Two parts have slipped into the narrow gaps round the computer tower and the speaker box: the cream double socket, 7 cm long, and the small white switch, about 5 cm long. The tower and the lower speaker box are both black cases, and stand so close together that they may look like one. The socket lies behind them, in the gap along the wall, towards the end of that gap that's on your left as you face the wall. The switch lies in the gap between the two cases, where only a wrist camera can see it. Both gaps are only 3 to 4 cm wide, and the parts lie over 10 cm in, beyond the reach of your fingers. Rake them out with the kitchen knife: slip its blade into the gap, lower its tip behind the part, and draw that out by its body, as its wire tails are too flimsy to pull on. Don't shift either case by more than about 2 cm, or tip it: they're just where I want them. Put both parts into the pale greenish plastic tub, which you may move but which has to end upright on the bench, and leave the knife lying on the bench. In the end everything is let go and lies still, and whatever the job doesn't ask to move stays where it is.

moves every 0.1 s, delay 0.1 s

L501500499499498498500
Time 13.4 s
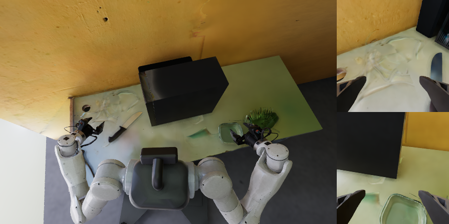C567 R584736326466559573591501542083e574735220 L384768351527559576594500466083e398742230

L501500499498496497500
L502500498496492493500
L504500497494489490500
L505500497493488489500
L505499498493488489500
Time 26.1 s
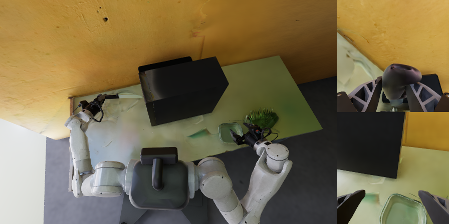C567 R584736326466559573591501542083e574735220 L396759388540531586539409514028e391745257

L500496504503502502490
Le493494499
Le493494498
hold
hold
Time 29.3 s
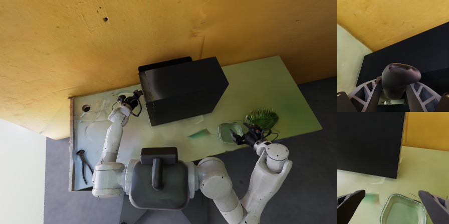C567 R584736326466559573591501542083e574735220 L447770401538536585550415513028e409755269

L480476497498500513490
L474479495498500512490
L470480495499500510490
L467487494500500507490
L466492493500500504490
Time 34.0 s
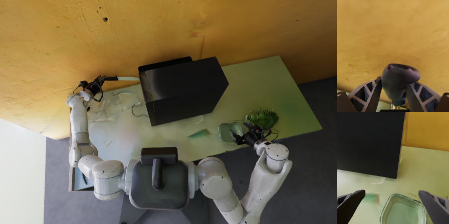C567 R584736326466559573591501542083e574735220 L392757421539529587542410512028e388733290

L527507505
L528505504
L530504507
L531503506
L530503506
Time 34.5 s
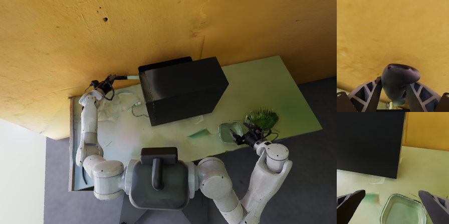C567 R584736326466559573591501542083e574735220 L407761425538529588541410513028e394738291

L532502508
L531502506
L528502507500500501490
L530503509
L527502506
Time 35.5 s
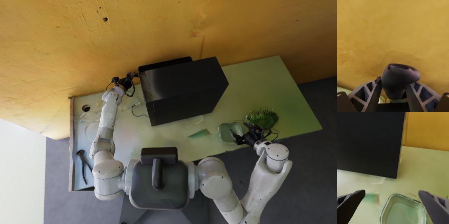C567 R584736326466559573591501542083e574735220 L437766433538530587543410512028e407743298

L509516503
L501514502
L501510500
L497502500500500502490
L495497500499500504490
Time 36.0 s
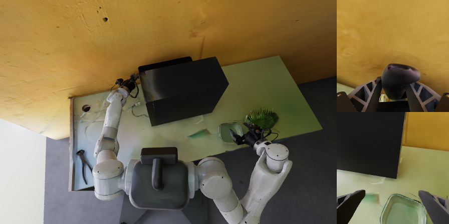C567 R584736326466559573591501542083e574735220 L441772434538530588542410512028e411744300

L489491498498500508490
L485487496497500511490
L481484495497500512490
L479482495498499513490
L475484495498499511490
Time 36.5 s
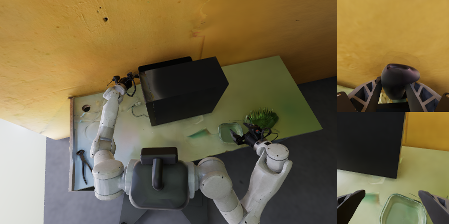C567 R584736326466559573591501542083e574735220 L434766432533540586556419516028e407742299

L474485494499500508490
L468490493500499504490
L466495493e489499491
L465500492499499501490e490499491
L464499492
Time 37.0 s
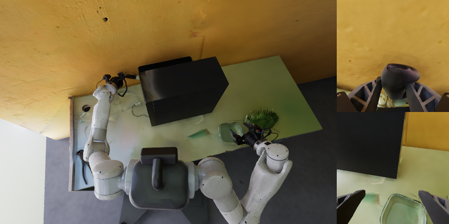C567 R584736326466559573591501542083e574735220 L420761429528544585564425518028e400740296

L463499492500499502490
L464499493
L465500493
L468500493499499501490
L477501495
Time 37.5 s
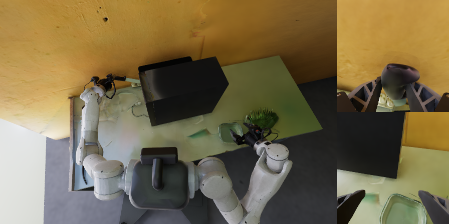C567 R584736326466559573591501542083e574735220 L402760424527545585565426518028e393737292

L482500496
L483500496
L483500496
L487501497
L489501498499500501490
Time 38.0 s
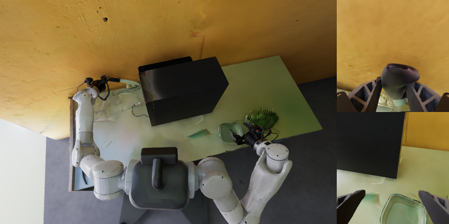C567 R584736326466559573591501542083e574735220 L394759422526545585565427519028e390735290

L491500498
L492499499
L493500499
L493500499
L493500498
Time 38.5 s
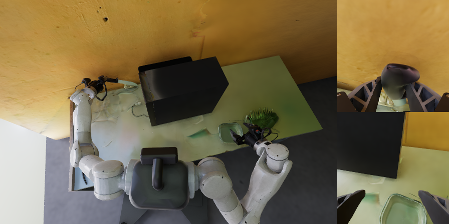C567 R584736326466559573591501542083e574735220 L391760421526546585566427519028e389734290

L493500498
L494500499
L496500500
L497500500
L498500500
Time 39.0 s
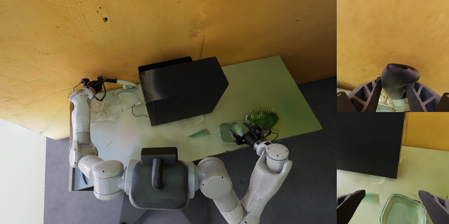C567 R584736326466559573591501542083e574735220 L389760421526546585566427519028e388733289

hold
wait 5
L502497495499498499490
L503494491497497497490
L509487483494495493490
L512482476492493490490
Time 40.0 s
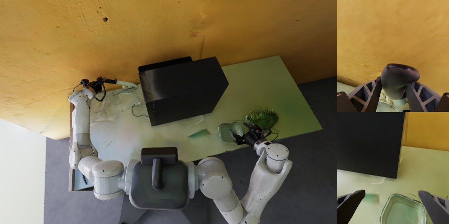C567 R584736326466559573591501542083e574735220 L389758418524549584562426526028e388734287

L512487476492492489490
L507495477491492489490
L501506479490492488490
L496512482490491488490
L494517483489490488490
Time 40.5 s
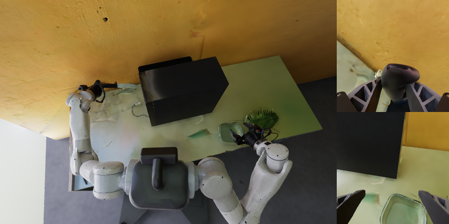C567 R584736326466559573591501542083e574735220 L391757406523558578540421548028e388738281

L494516483489491488490
L494516483489491488490
L493517483489490487490
L494517483490491487490
L493518483490491488490
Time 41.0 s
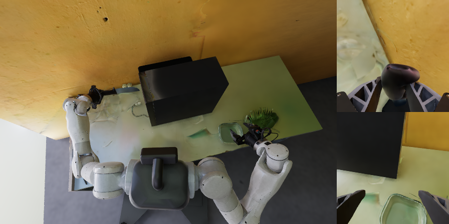C567 R584736326466559573591501542083e574735220 L388765396524568569511427567028e390740279

L493518482489490488490
L494517482489490488490
L494517483489491488490
L494518483489491487490e493496494
L493518483489490487490e491494493
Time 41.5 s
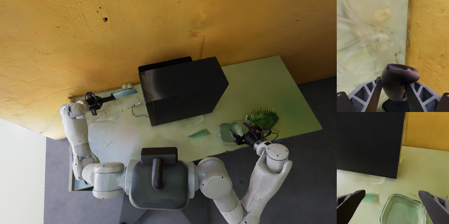C567 R584736326466559573591501542083e574735220 L385774387529574560483442580028e390742277

L491518482489490489490
L493518482489491488490
L493517482489491487490
L493518482489490487490
L494518483489490488490e497498497
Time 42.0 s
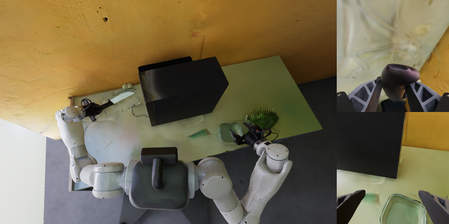C567 R584736326466559573591501542083e574735220 L381783377537578551457466583028e388740275

L494518482489491488490e497497498
L492518481488491488490
L494519485490491489490
L495518490492493491490
L499519494495495493490
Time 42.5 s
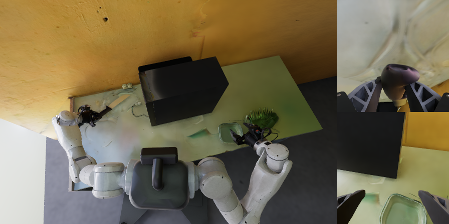C567 R584736326466559573591501542083e574735220 L378793369546578543439492579028e388740274

L501520498496497495490
L502515500498498497490
L501509501
L502505500500500499518
L502502500499500499518
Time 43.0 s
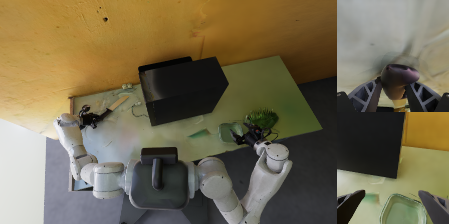C567 R584736326466559573591501542083e574735220 L377800367548577542435499576029e389740277

L502500501500500500515
hold
hold
hold
hold
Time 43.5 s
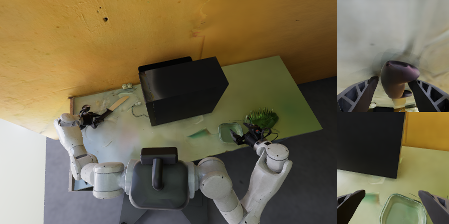C567 R584736326466559573591501542083e574735220 L378800368549577542435500576045e389740277

L502492500
L504484500
L514475506500502501500
L522470510499504502500
L529478513499506503500
L531489515499506504500
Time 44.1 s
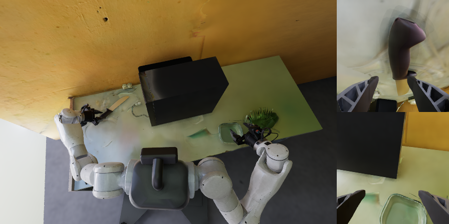C567 R584736326466559573591501542083e574735220 L384790370549578539437500578045e389740277

L534495515498506504500
L522496510499504503500
L521497510499505503500
L527499513498506504500
L534497516498506503500e503493518
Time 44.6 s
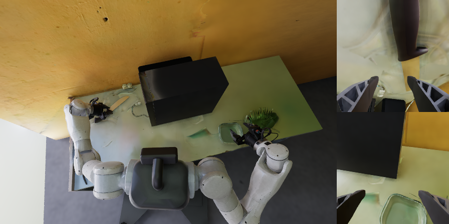C567 R584736326466559573591501542083e574735220 L398788377546583532444499583045e391740283

L523498510498504502500e498492512
L521499510498505504500
L527499513498505504500
L534497515498506504500
L522498510498505503500
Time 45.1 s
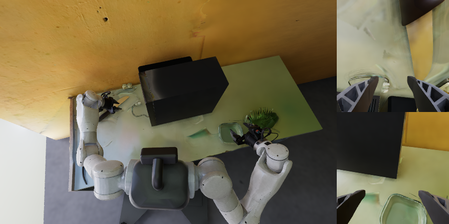C567 R584736326466559573591501542083e574735220 L412788385544586525452499588045e394737292

L520498510499504502500e502489515
L520500510498504503500e502488515
L519499509498504503500
L515499508499503502500
L512500505499502502500
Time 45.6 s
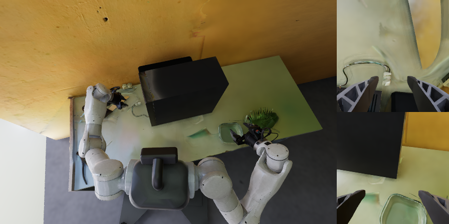C567 R584736326466559573591501542083e574735220 L423787390541589519459500591045e397733301

L510499504
L508499503499502501500e499493506
L506500503e498492506
L503500503
L504500502500501501500
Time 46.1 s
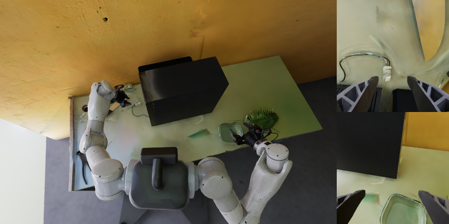C567 R584736326466559573591501542083e574735220 L427787393540590517462500592045e399731305

L505500502
L505500502
L504500502499501501500
L503500502
L501499500
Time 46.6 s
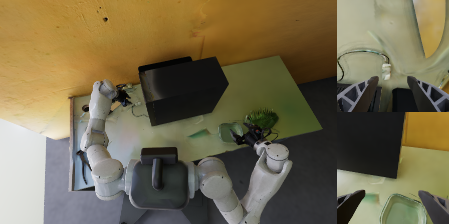C567 R584736326466559573591501542083e574735220 L430787394539591516463500593045e400730306

hold
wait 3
R500501500e501499500
R502503501500497498500e504496499
R503507501499493496500e510491499
R504511502498491495500e514487499
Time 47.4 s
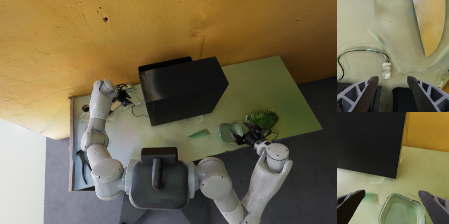C567 R584736326465560572589498545083e575734220 L430786394539591515463500593045e400730307

R505514502498489493500e517484499
R506518502498486492500e519480500
R507521501497484492500e522477502
R508524500496483492500e523475504
R507527499496482492500e523474506
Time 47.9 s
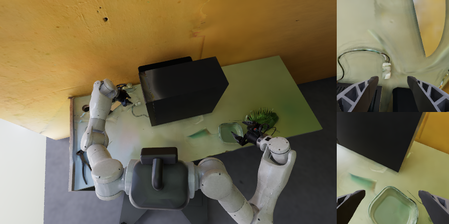C567 R587744328458567561574487566083e585725221 L430786394539591515463500593045e400730307

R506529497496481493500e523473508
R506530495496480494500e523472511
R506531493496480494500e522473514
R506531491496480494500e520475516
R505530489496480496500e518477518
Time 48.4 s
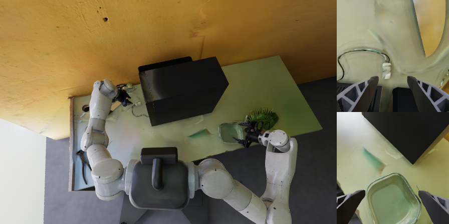C567 R590759326448576540542482589083e596711227 L430786394539591515463500593045e400730307

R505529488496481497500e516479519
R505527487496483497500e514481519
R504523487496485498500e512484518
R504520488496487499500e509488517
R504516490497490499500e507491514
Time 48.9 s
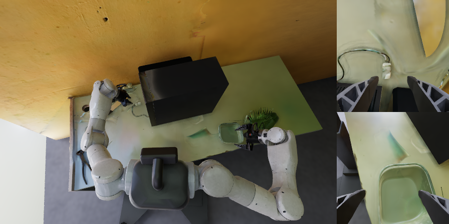C567 R593771320444581518510485598083e603701236 L430786394539591515463500593045e400730307

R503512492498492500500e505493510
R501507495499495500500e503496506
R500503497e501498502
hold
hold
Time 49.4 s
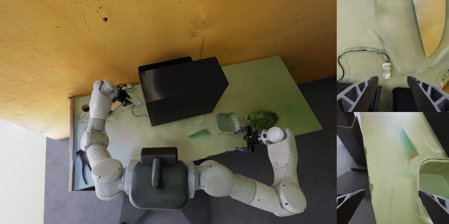C567 R594776317443581510500488599083e605699240 L430786394539591515463500593045e400730307

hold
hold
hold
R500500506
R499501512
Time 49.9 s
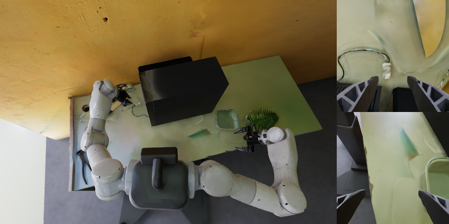C567 R594775318443581510500487599083e605699241 L430786394539591515463500593045e400730307

R498502514
R498501508
R498500508
R498501512
R498501515
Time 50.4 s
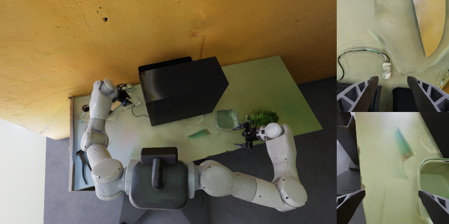C567 R593776324443581510500487599083e607698246 L430786394539591515463500593045e400730307

R498501514499499500500e503502515
R498501514e503501515
R498501515
R498501514
R498504512500500501475
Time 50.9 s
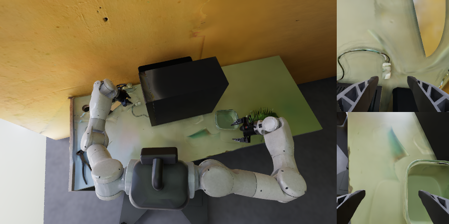C567 R591776331443582509498488599083e608697254 L430786394539591515463500593045e400730307

R497507511500500501475
R497510509499500500487
R497510509
R497509509
R498506505
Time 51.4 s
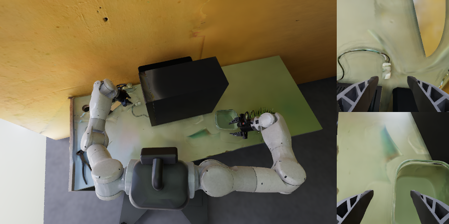C567 R589779338442581509498487599058e609694262 L430786394539591515463500593045e400730307

R499509501499500500475
R499514500500500500475
R499516498499500500487
R499516497
R499511498
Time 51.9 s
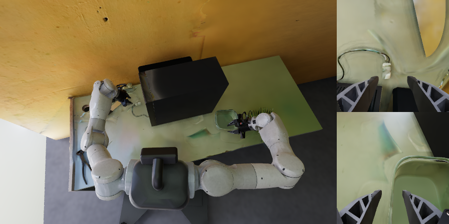C567 R588785339442581509498487599034e608692267 L430786394539591515463500593045e400730307

R500510498499500500495
R500510499500500500495
R501507498500501500468
R501503498499501500470
R501501499499500500485
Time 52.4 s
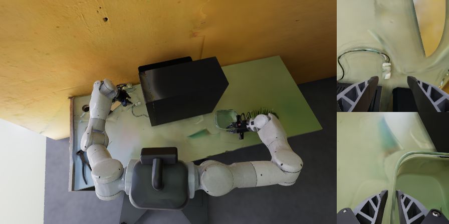C567 R587789339442581509498487599009e608692270 L430786394539591515463500593045e400730307

R501501498
R501501498
R501501499
R500496497
R499491496
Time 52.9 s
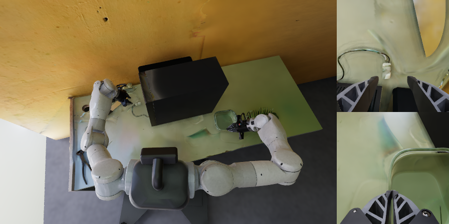C567 R588789339442581508498488599002e608692269 L430786394539591515463500593045e400730307

R495489496501498500498
R491490495502497500498
R490492493501497500498
R491492493501496501498
R492492495501496501498
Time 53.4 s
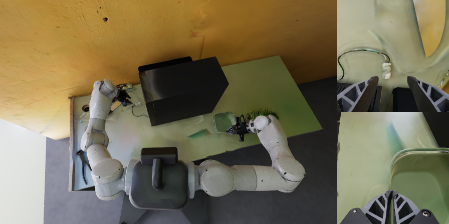C567 R585786334442582505493489599002e609694263 L430786394539591515463500593045e400730307

R490495495
R488497496501498500498e499509488
R487498496e499509489
R485497497501498500498
R486498496
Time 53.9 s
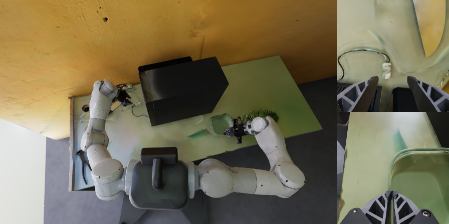C567 R580785330442581503489489599002e608696258 L430786394539591515463500593045e400730307

R486497496501498500498
R486498496
R491498498
R491499498
R488499498
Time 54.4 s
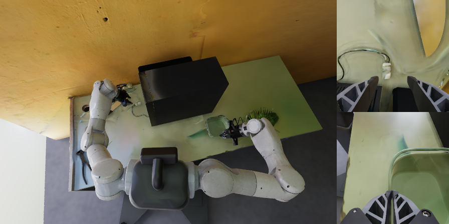C567 R574784327442582502487489598002e608698254 L430786394539591515463500593045e400730307

R485498498
R486498499
R486499498
R486499498
R485499498
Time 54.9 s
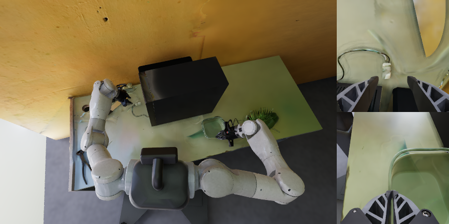C567 R567784325442582502487489599002e607699252 L430786394539591515463500593045e400730307

R487499498
R487499497
R486499497
R485499497
R485499497
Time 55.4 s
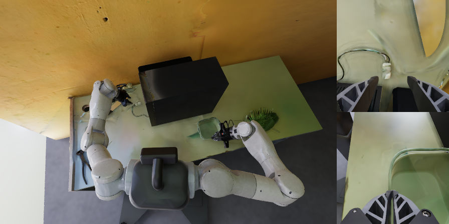C567 R560784323442582502487488598002e607700250 L430786394539591515463500593045e400730307

R485500497
R485500497
R486500496
R487500497
R487500497
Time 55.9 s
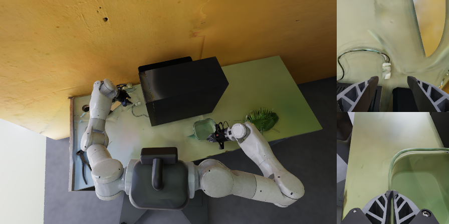C567 R553784321442582502487488598002e607700250 L430786394539591515463500593045e400730307

R486499497
R485499496
R485500496
R485500497
R485500497
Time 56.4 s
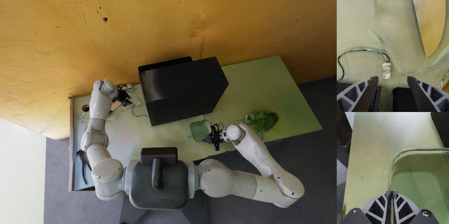C567 R546784319442582503488488599002e607700250 L430786394539591515463500593045e400730307

R485499496
R487499496
R487500497
R486500497
R485500496
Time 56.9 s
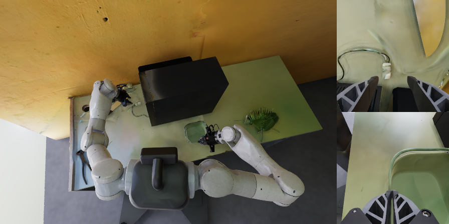C567 R539784318442582503488488599002e607699251 L430786394539591515463500593045e400730307

R485500496
R485500496
R485499496
R485499496
R486499497
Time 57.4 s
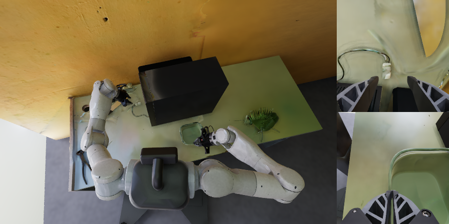C567 R532784316442582503487488598002e608698254 L430786394539591515463500593045e400730307

R486499496
R485499496
R485499496
R485500496
R485500496
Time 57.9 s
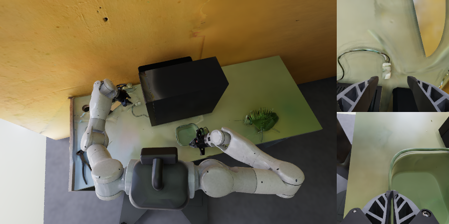C567 R525784314442582503487488598002e608696260 L430786394539591515463500593045e400730307

R485499496
R485499496
R487500496
R487500495
R486500495
